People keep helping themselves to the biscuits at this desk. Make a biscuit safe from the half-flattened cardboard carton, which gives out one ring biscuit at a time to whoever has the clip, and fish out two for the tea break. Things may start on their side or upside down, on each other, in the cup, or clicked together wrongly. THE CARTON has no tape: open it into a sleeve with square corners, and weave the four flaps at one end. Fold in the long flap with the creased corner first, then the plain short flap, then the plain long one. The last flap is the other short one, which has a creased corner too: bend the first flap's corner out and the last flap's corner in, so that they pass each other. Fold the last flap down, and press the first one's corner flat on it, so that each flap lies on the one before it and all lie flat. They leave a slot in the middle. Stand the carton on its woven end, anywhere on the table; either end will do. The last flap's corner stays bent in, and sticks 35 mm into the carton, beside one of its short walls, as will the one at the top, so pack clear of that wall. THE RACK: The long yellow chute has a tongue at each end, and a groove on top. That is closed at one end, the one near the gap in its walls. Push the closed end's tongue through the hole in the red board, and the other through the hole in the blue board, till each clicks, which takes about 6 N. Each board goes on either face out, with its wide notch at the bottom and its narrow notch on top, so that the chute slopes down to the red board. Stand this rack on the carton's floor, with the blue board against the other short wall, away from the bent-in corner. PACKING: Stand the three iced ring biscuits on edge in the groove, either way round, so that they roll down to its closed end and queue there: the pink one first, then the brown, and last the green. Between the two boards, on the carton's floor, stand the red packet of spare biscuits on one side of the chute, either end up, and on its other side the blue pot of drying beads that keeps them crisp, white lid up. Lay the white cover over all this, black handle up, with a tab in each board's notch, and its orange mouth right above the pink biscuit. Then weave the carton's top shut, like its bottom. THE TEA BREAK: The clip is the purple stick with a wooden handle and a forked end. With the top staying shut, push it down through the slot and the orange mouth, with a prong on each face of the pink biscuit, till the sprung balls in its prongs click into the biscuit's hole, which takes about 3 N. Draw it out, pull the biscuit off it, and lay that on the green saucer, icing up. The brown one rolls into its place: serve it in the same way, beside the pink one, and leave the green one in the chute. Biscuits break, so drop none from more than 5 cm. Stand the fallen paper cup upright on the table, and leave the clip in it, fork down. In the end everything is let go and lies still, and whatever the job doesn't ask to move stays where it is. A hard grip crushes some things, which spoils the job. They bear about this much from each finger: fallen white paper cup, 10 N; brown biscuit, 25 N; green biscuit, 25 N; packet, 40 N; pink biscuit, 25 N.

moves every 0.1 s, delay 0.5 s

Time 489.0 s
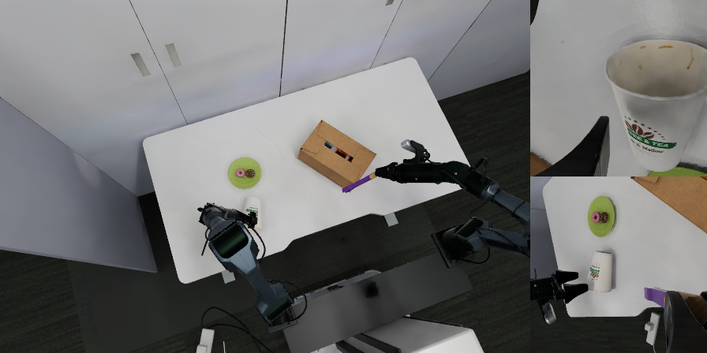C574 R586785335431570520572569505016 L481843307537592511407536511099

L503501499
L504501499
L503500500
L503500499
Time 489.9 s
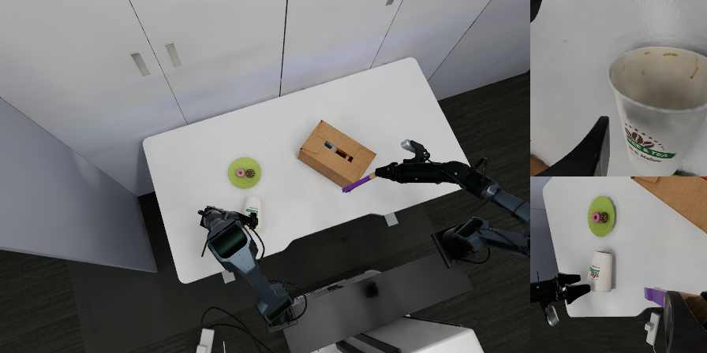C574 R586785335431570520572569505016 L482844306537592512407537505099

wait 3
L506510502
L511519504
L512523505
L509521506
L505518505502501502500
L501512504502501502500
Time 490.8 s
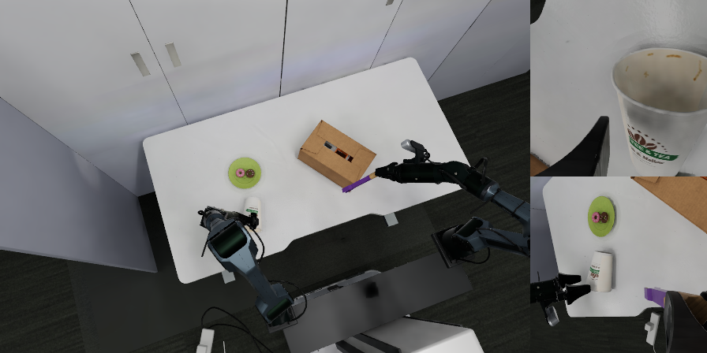C574 R586785335431570520572569505016 L483844306538592511408538504099

L500510504502501502500
L500510504501501503500
L501510504501501503500
L500510503501501503500
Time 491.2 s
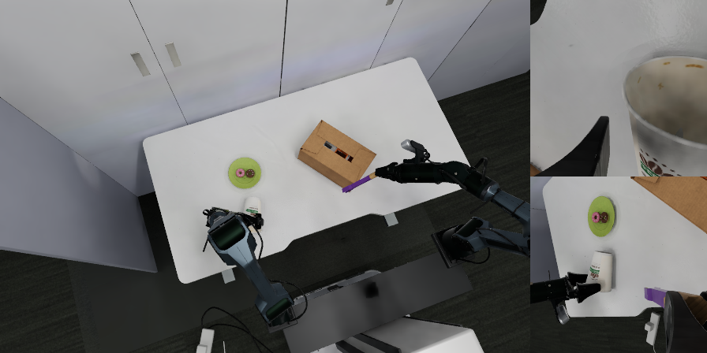C574 R586785335431570520572569505016 L488851307540591511408540503099

L500509503
L500510502
L500508502
L499505502
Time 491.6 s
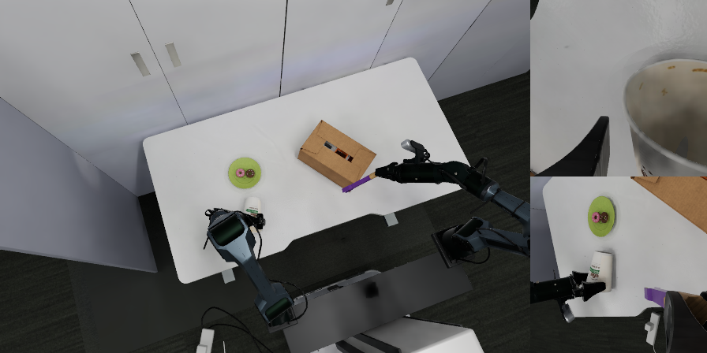C574 R586785335431570520572569505016 L489854307540591511408540504099

L498503502
L497502501501501502495
L497502501501501502495
L497502501501501502495
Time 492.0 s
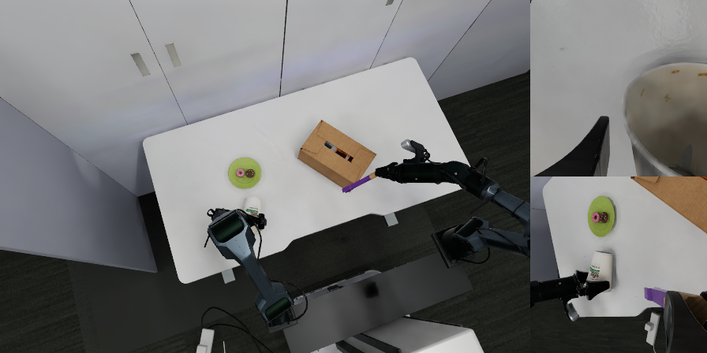C574 R586785335431570520572569505016 L490857308540591511408539504099

L497501501500501502495
L498501500500501501495
L499500500500501500495
L499500500500500500495
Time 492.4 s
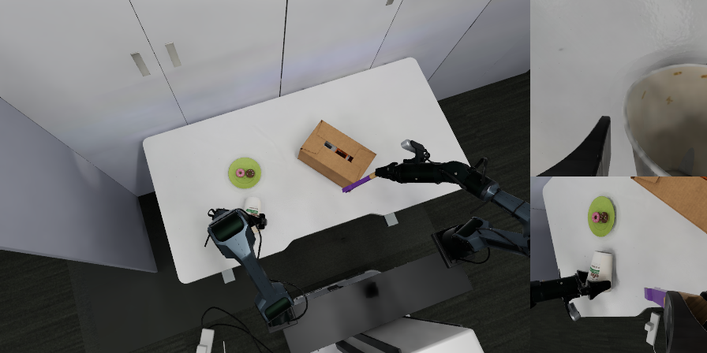C574 R586785335431570520572569505016 L490857308539591512408539504095

L499500500500501500495
L499500500500500500495
L499500500500500500495
L499500501500500500495
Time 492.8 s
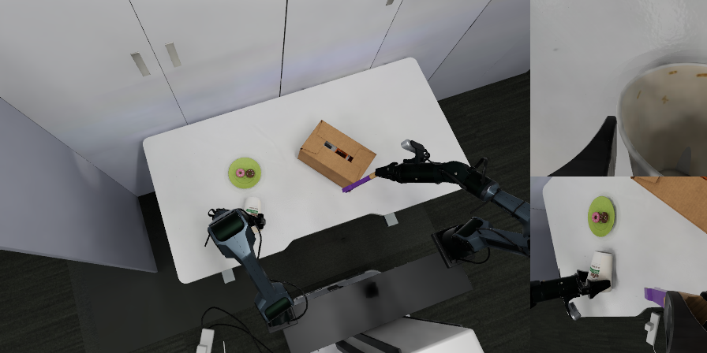C574 R586785335431570520572569505016 L489858308538592512408538504089

L500500501500500500495
hold
hold
hold
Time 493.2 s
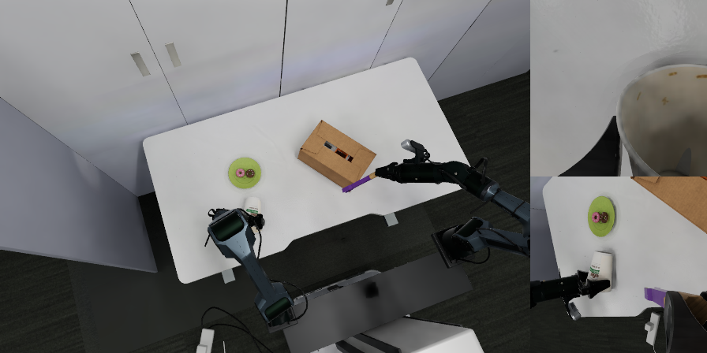C574 R586785335431570520572569505016 L490858308538592512408538504082

hold
hold
hold
hold
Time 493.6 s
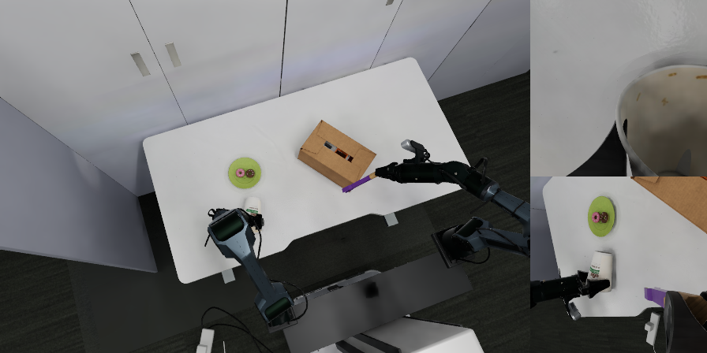C574 R586785335431570520572569505016 L489858308538592512408538504078

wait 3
L500491500
L500482500
L501475500
L502471499
L503480496
L504489495
L504495495
L503497496
L503497497
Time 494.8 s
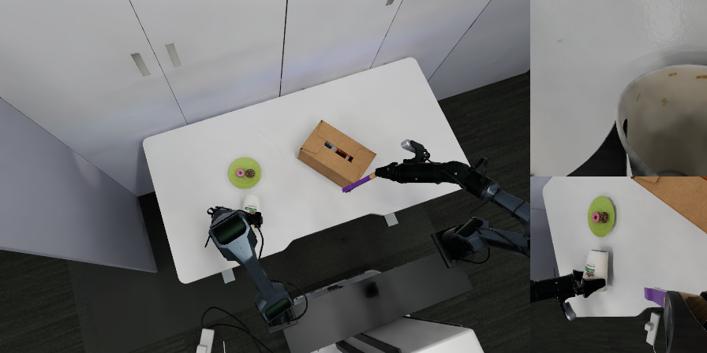C574 R586785335431570520572569505016 L488852309537592512407537504078

L503497497
L502497498
L501498499
hold
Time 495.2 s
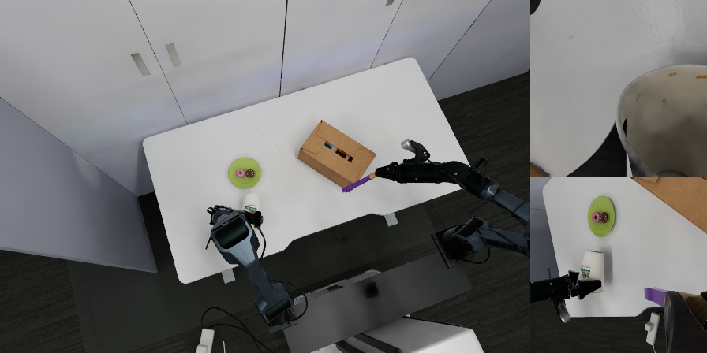C574 R586785335431570520572569505016 L489850309538592512407537504078

hold
hold
R492497508503496499490 L496485501502500500500
R484493515506493498490 L493471503503500500500
R478491520508490497490 L491461504504500500500
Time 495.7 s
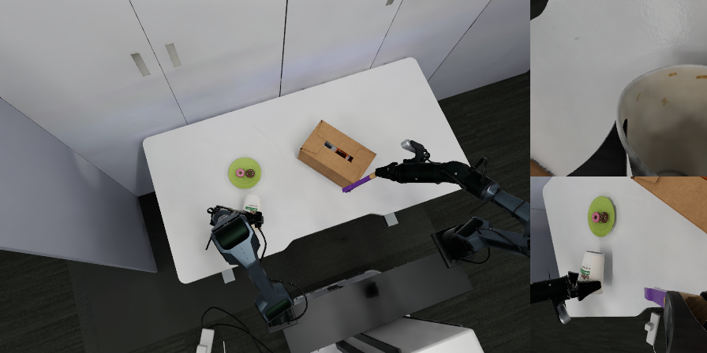C574 R586785335431570520572569505016 L489849308538592512408538504078

R483495514506491497490 L492470503503499500500
R482497514506490497490 L491469500503499501500
R480498516507489497490 L490465499503500502500
R476496519508488497490 L489459498504500502500
R483498513506492498490 L493472498
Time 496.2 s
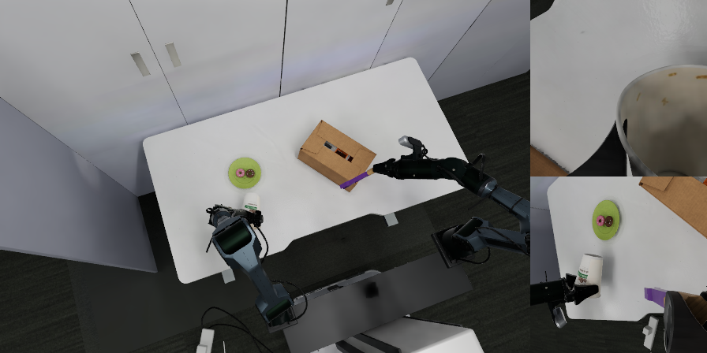C574 R583783338431569520572569511016 L488843309538591514408538506078

R480500515507491497490 L489479499502502504500
R475500519508488496490 L485481500502504507500
R477500519508489497490 L484483501503504507500
R475502520509488497490 L480492506504508510500
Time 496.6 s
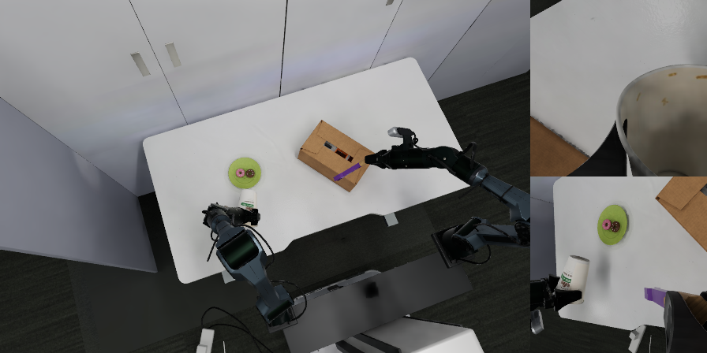C574 R577780345430569519572566524016 L486831308537591517407537507078

R472503522510487496490 L477501511504511513500
R475504518508489496490 L479503512504511512500
R475506519509488496490 L476507515505512514500
R472508521510486496490 L475511517505514515500
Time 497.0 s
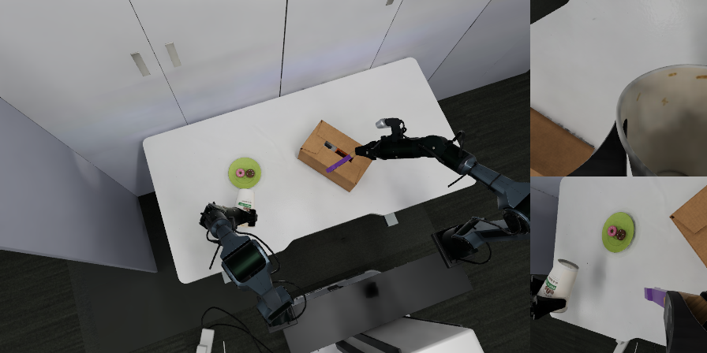C574 R569778351430569518570561537016 L483824307534592517406533511078

R476507517509488497490 L478510516505512513500
R475509518509488497490 L476510518505514513500
R472511520511487497490 L475510520505515514500
R477510515509489497490 L479508518504513512500
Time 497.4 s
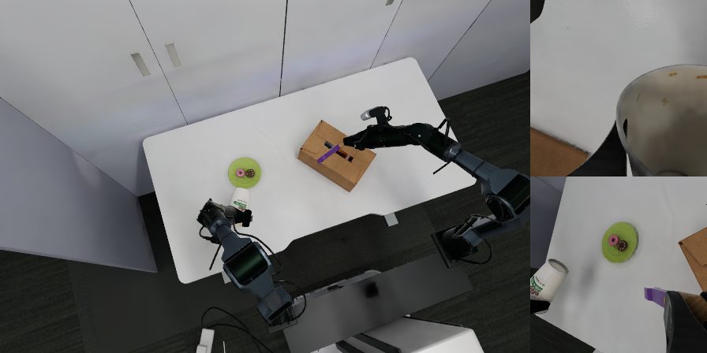C574 R560778359430569517566553553016 L477823308525595517405521521078

R488508507505493498490 L477508520505514514500
R496506500501497498490 L475508523506516515500
R498503498 L473508528506519517500
R498503498 L472507530507521519500
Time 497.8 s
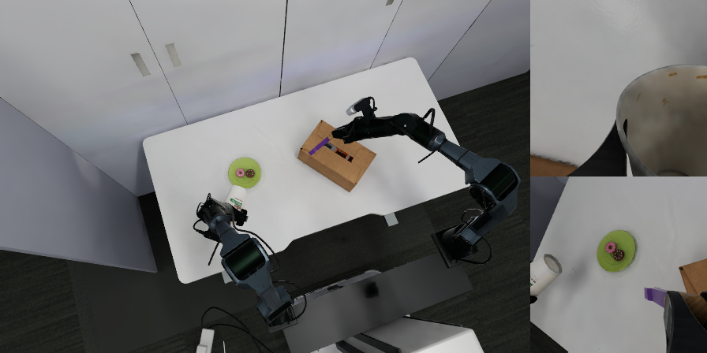C574 R552780366429569516560546566016 L472826311517597517406510533078

R498504498 L473506532507521519500
R499504498 L474506532507521518500
R499503499 L476504534507521518500
R499502499 L477503535507522518500
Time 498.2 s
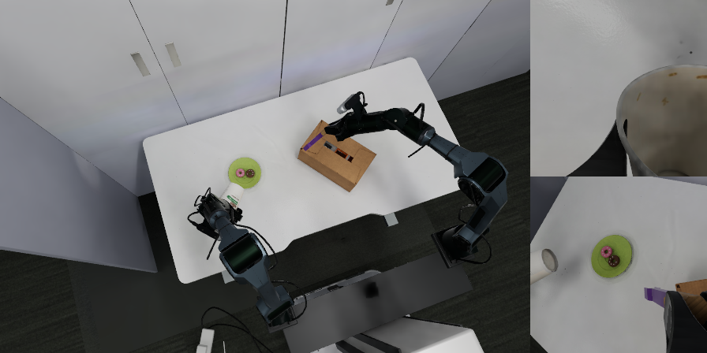C574 R548782369429569515556541572016 L466829315507598518412497548078

L480501536507522518500
L481500537507522518500
L484499538507522518500
L485499539507522518500
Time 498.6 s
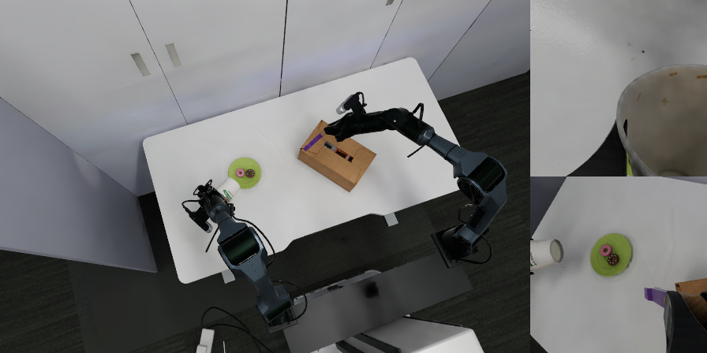C574 R548782369430570515556541573016 L458832323493597524429478567078

L488498540508522517500
L489497541508522517500
L492496541508523517500
L494495542508523517500
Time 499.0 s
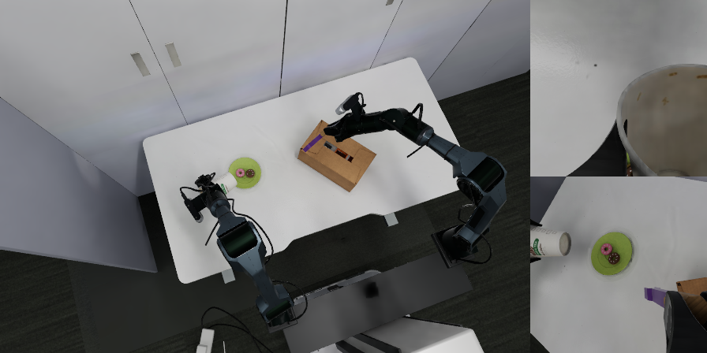C574 R548783369430570514555541572016 L453833331484594530448466578078

L497494542508523517500
L499493542509523517500
L501493542509523517500
L503492542509523517500
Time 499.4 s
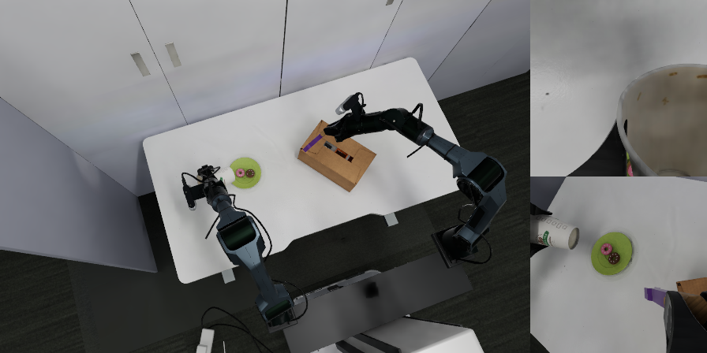C574 R548783369430570514556541572016 L450834342476588540477455586078

L507492542509523516500
L509491541510523516500
L512491541510523516500
L514491540510523516500
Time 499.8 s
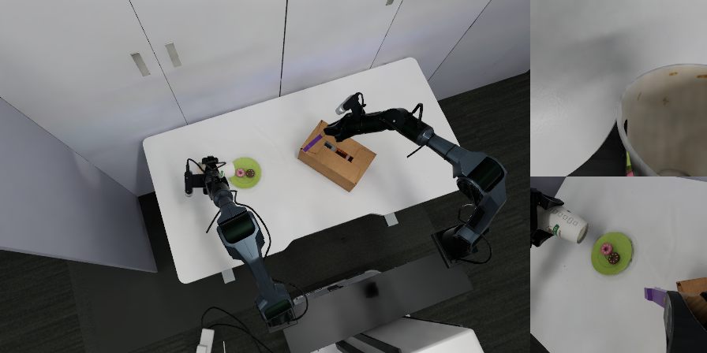C574 R548783369430570514556541572016 L449834351473583549501449586078

L517490540510523516500
L519490539511523516500
L521490537511523516500
L523490536511523515500
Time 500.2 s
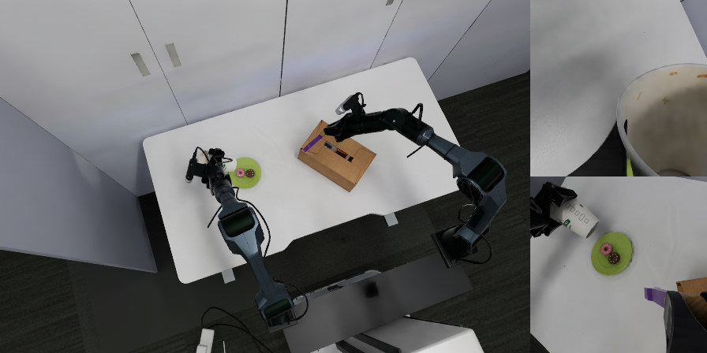C574 R548783369430570514556541572016 L452834362475574562533446578078

L525490534511523515500
L528489533512523514500
L530489531512523514500
L532489530513523514500
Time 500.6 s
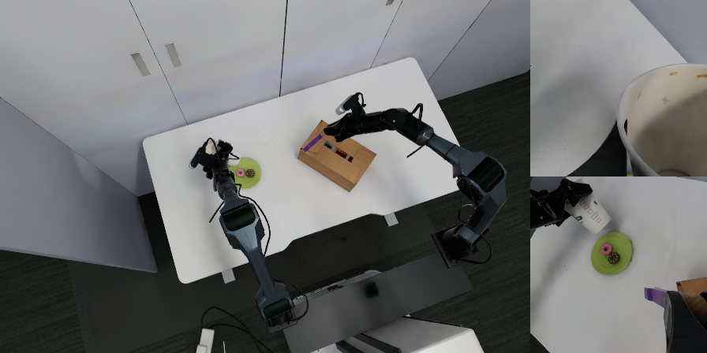C574 R548783369430570514556541572016 L456833371479567571555448566078

L535490528513524514500
L536490526513524514500
L539490524513524513500
L540490522514523513500
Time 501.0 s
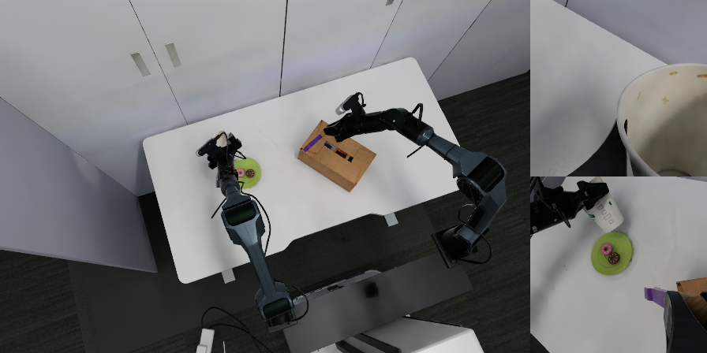C574 R548783369430570514556541572016 L463833379488559579575453547078

L541491519514523512500
L542491516515523512500
L543491513515523511500
L545491511515524511500
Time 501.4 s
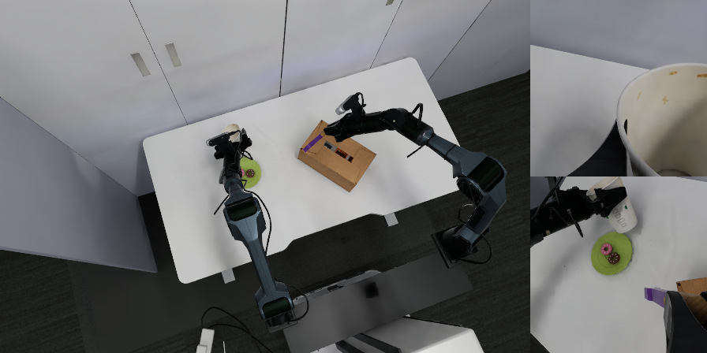C574 R548783369430570514556541572016 L473833386500551586590462522078

L546492509515524510500
L547492506516524509500
L548493502516524509500
L546493500516522508500
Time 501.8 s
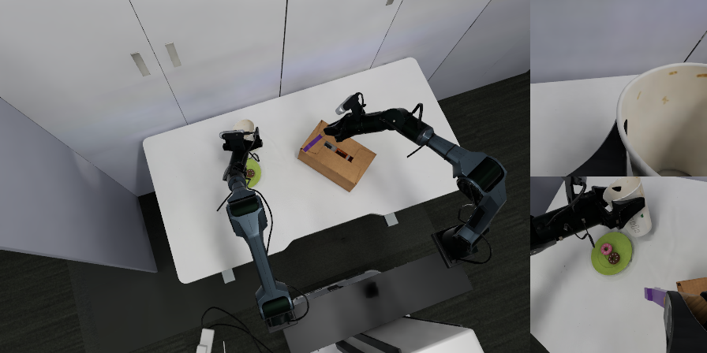C574 R548783369430570514556541572016 L485833390515543589596473496078

L534493500512516505500
L527497500511513503500
L522500500510511502500
L521502500509511502500
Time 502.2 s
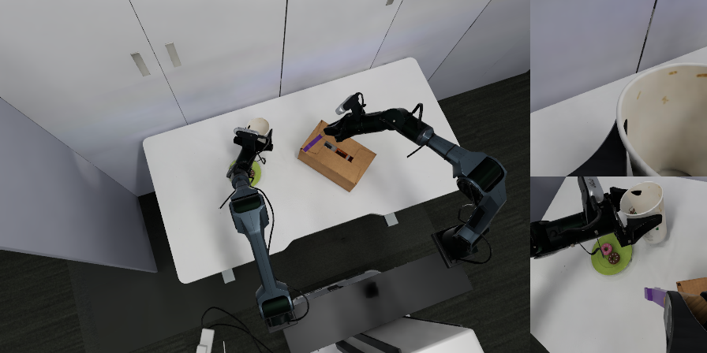C574 R548783369430570514556541572016 L500834392535535587594487467078

L516500500508508502500
L512499501506506500500
L508500502505504499500
L506501503505503499500
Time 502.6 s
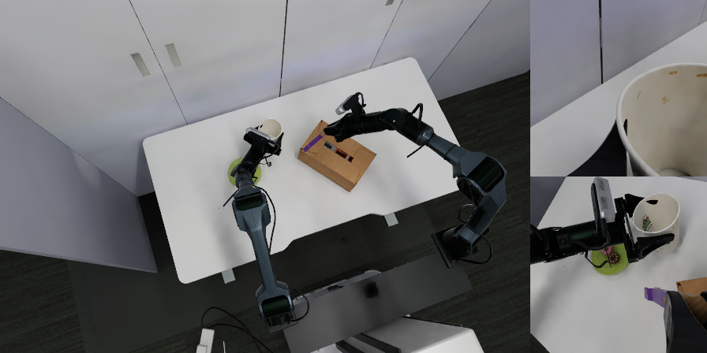C574 R548783369430570514556541572016 L508835391545530584589495454078

L506501503505502499500
L505501502505502499500
L505500503505502499500
L505498504505502498500
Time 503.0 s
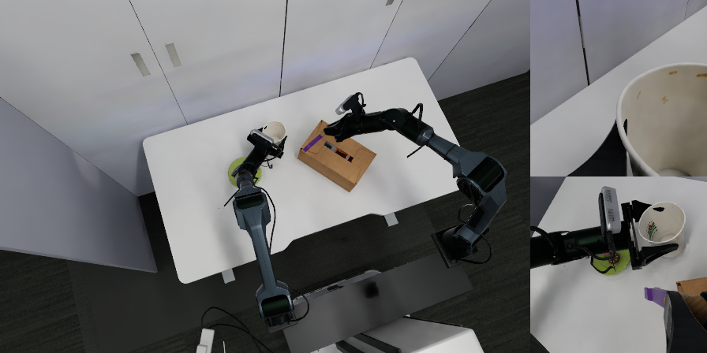C574 R548783369430570514556541572016 L511838391550529582585499448078

L504495504505501498500
L504494503504501498500
L504494503504501498500
L504494503504501498500
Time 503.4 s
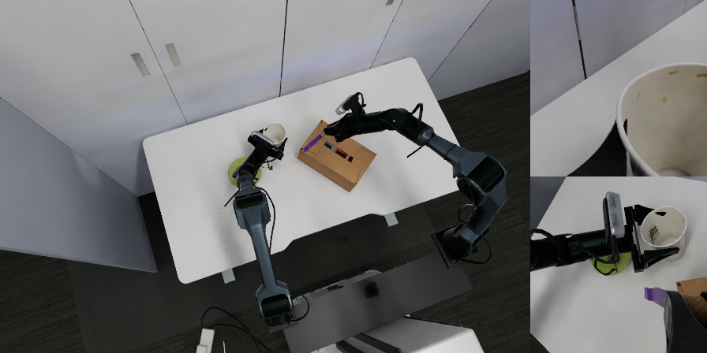C574 R548783369430570514556541572016 L511842390551529581585500447078

L504494503504501498500
L504494503504501498500
L503494502503501498500
L502494502
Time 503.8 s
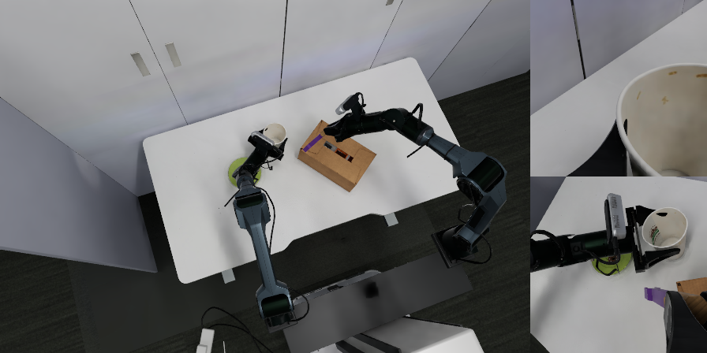C574 R548783369430570514556541572016 L511842391551528581585500447078

L501495502
L500497501
hold
hold
hold
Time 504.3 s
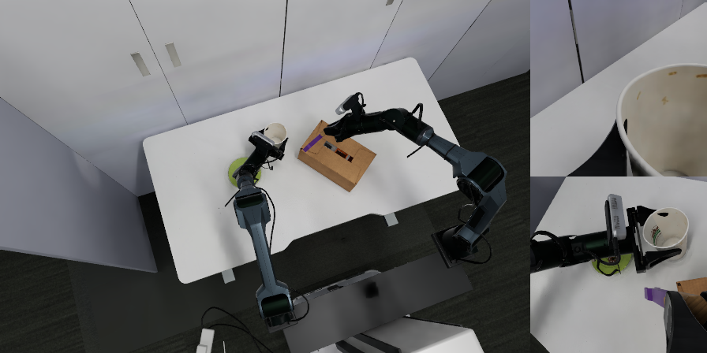C574 R548783369430570514556541572016 L512841391552526581584500446078

L500503500
L500506500
L500509500
L500508500
L500505500
L500504499
L499504499
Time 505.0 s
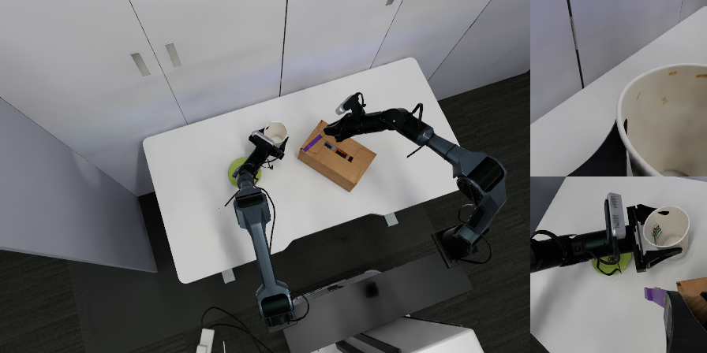C574 R548783369430570514556541572016 L512841391552525582584500446078

L499504499
L499504499
L499504499
L499504499
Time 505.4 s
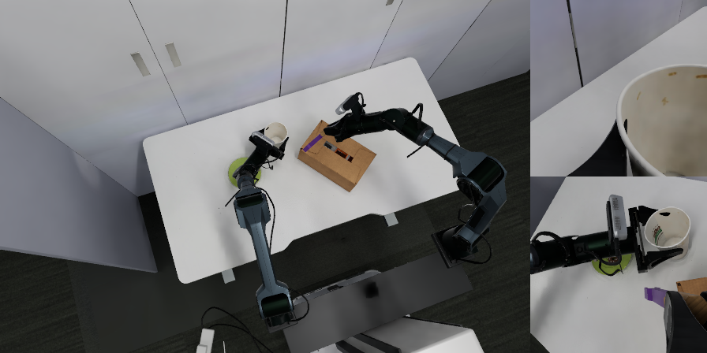C574 R548783369430570514556541572016 L513842392553524582584500446078

L499503499
L499503499
L499503499
L499503499
L499503499
L499503499
L499503499
L499503499
L499502499
L499502499
L499502499
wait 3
L501495502
L501491503
L501491503
R489502509505494500490 L500491503
R478505517510489499490 L500492503
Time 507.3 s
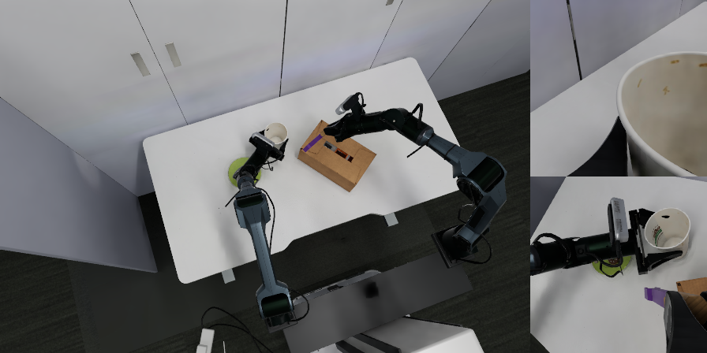C574 R548783369430570514556541572016 L513845391552527581584499446077

R471509522514486498490 L500492503
R469511520515484497490 L500493502
R470514518516484496490 L500495502
R471515516516484496490 L501497501
R481511510511488497490
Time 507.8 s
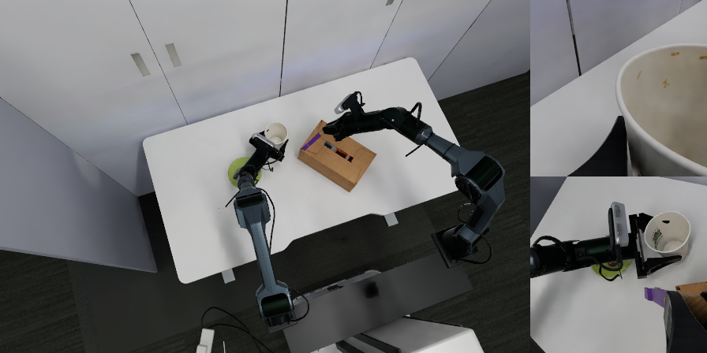C574 R546783371429569515554539575016 L512845391552527581584499446077

R484511508510489497490
R485510507510490498490
R485510507510490498490
R490508504507492498490
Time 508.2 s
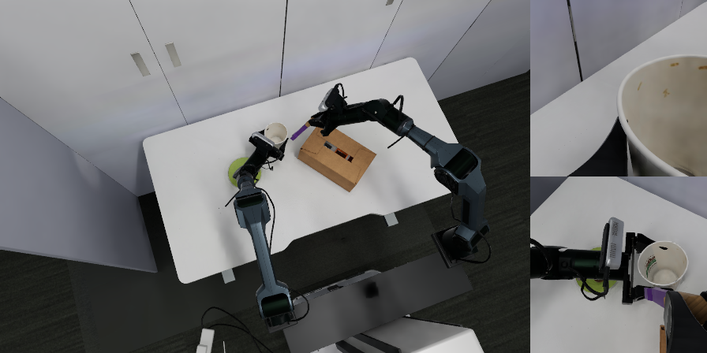C574 R535787379428568515541524588016 L512843391552525581584500446077

R492507503506493498490
R493506502506494498490
R493505502505494498490
R493505501505494498490
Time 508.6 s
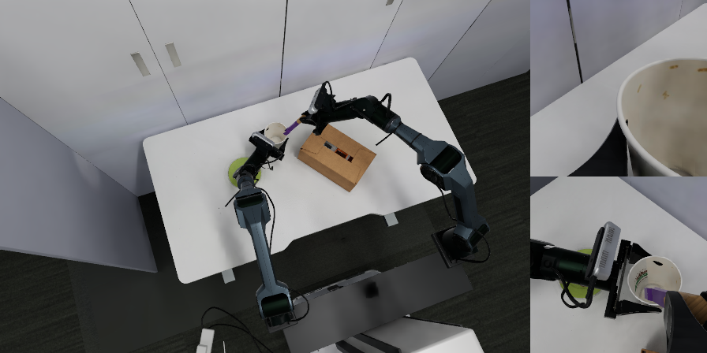C574 R528792383428568515530512595016 L513843391552525581584500446077

R494505501504495499490
R494505501504495499490
R494505501505495499490
R496503500504496499490
